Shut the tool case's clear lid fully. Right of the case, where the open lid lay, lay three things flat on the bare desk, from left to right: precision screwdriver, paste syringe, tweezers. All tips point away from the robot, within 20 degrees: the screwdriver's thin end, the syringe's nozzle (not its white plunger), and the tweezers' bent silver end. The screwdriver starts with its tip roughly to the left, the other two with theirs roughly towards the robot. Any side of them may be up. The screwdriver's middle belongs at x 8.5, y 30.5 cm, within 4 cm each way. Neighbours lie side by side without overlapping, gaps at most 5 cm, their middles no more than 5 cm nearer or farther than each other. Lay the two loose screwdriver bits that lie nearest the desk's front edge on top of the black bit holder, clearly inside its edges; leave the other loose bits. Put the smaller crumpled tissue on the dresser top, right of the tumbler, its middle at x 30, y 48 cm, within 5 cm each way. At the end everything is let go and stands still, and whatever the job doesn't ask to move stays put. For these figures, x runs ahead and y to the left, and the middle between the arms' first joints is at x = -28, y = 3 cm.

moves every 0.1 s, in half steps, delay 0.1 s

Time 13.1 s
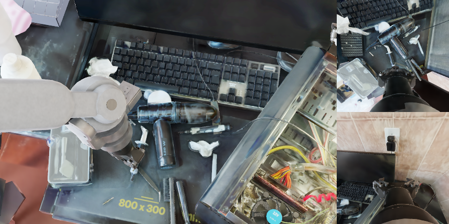C567 R595673377504566575600499496102e634580248 L482740321517598491583480448003e403606302

L266478789522566530498e658386550
L313492717515552528498e619448539
L378498629510530521498e584480527
L455508551505504507498
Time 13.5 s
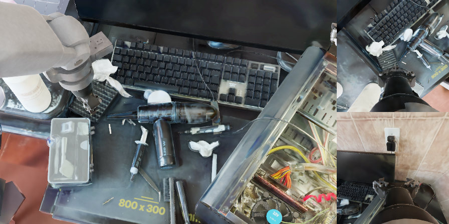C567 R595673377504566575600499496102e634580248 L454741357504600497562495422003e426588311

L496512501
L498504500e511500504
Le511496502
hold
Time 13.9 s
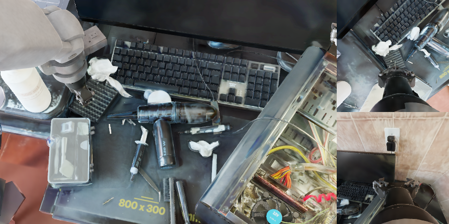C567 R595673377504566575600499496102e634580248 L451743360502600497562496421003e431588313

hold
L500500502500500500514
L500500502500500500511
L500500502500500502508
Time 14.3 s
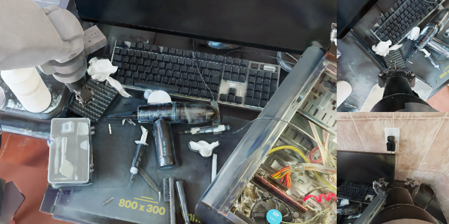C567 R595673377504566575600499496102e634580248 L451742360502600497562497421008e431588313

hold
hold
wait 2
L500480500
L500460500
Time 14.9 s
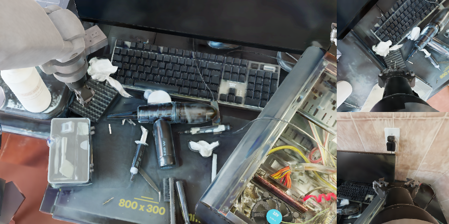C567 R595673377504566575600499496102e634580248 L451742360501600497562497421012e432586312

L506438477
L509430449500502500500e512418465
L523458406498504498500e518424466
L528488377498506500500
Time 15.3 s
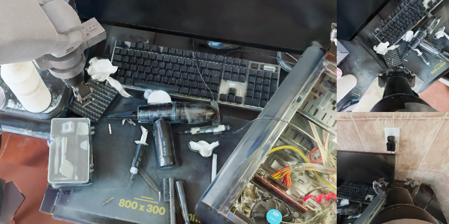C567 R595673377504566575600499496102e634580248 L453730355502600499562498421012e431576308

L529506354496506501506
L534502357496506499506
L534502357496504499500
L534502359496504501500e510476486
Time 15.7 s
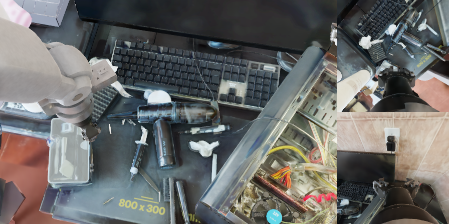C567 R595673377504566575600499496102e634580248 L459730330502600499559498419017e431568303

L534504359496506501500e515486495
L535506363498506498500
L523540398
L514572434496504501500
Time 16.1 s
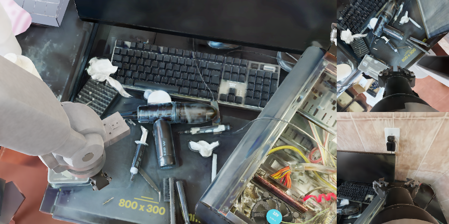C567 R595673377504566575600499496102e634580248 L465732306502600499557498418018e432567303

L505566473
L503546493e501550526
L501522504e492526512
L500508502
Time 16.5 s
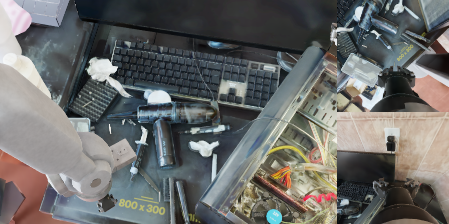C567 R595673377504566575600499496102e634580248 L466743299501600497556497417018e435578310

L503500504
hold
hold
L501510504
L499518506
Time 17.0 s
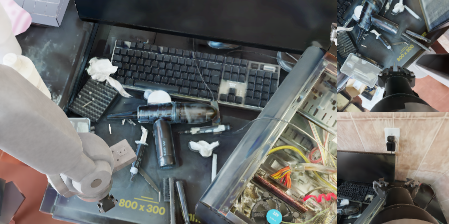C567 R595673377504566575600499496102e634580248 L466744300501600497556497417018e435579310

L499518506
L501512504
L502510502
L500508502
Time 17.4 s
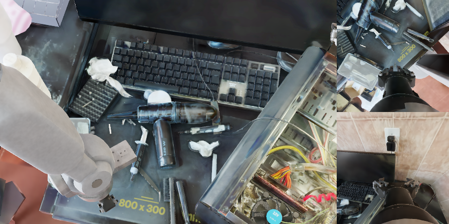C567 R595673377504566575600499496102e634580248 L466747300501600497556497417018e435582312

L500506502500500498482
L500506502500500498482
L502504498500500498490
L502500498
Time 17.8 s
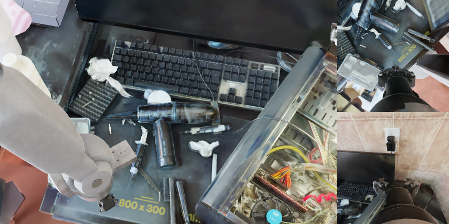C567 R595673377504566575600499496102e634580248 L466747301501600498556497417004e435582312

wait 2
L500488498
L500476498
L499462496
L499454494
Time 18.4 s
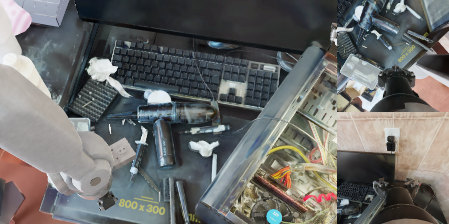C567 R595673377504566575600499496102e634580248 L466744301502600498556497417004e434580310

L499470494
L499492494e487496494
L499500494e490504500
hold
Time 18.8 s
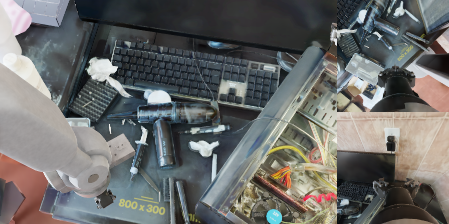C567 R595673377504566575600499496102e634580248 L466739301502600498556497418004e432575307

hold
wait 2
L500480498
L500460498
L493454538
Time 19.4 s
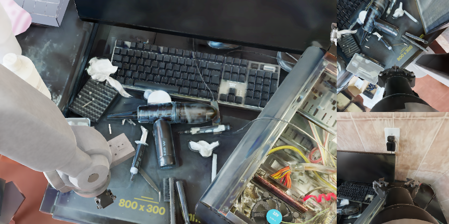C567 R595673377504566575600499496102e634580248 L466737301502600498556497417004e431573306

L485458574500498500498
L480476620504494501498
L479492636504494499498
L475500645504494499498
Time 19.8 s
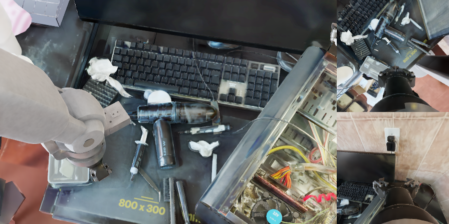C567 R595673377504566575600499496102e634580248 L464730315502600496557496418004e430567302

L472500644502494502498e539512521
L474498643502494502498e550516527
L473498648504494501498
L473520625504494501498
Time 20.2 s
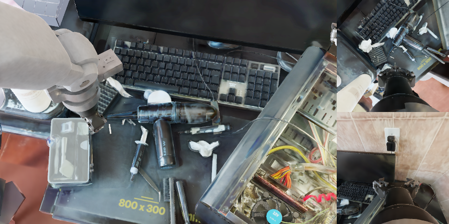C567 R595673377504566575600499496102e634580248 L460730341503600496559495420004e436571306

L479540604504496501498
L490548555e537548532
L497542525e533534522
L497532505
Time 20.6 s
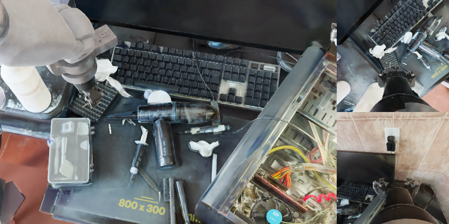C567 R595673377504566575600499496102e634580248 L458738357503600497561496421004e440580312

L494522503
L497510507
L499502506
L501498506
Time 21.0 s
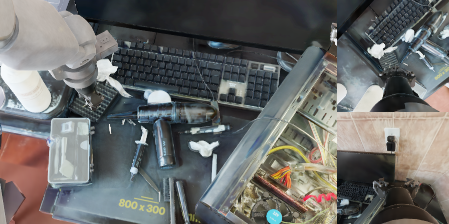C567 R595673377504566575600499496102e634580248 L457742357502600497561497421004e442584314

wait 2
L500500502500498500514
L500500502500500500511
L500500500500500500507
hold
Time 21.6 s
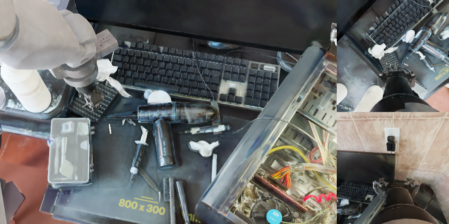C567 R595673377504566575600499496102e634580248 L457742357502600498562497421013e442583314

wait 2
L500480500500502500500
L500458500
L524438496502508500500
L548430487502514502500
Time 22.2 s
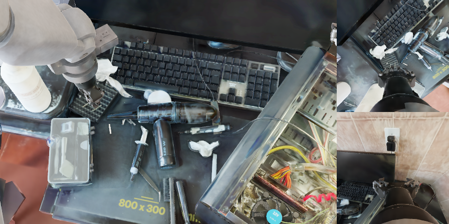C567 R595673377504566575600499496102e634580248 L458736358502600498560497420013e443580312

L593458476502520500509
L621488471504524497509
L629502463504524497512
L628502466502524500507
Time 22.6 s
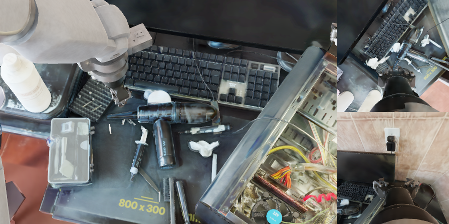C567 R595673377504566575600499496102e634580248 L478729354503600501549500413021e451573310

L628502468502524500506
L629500472504522497500e538518509
L628500476504522497500e530526511
L630500475504522497500
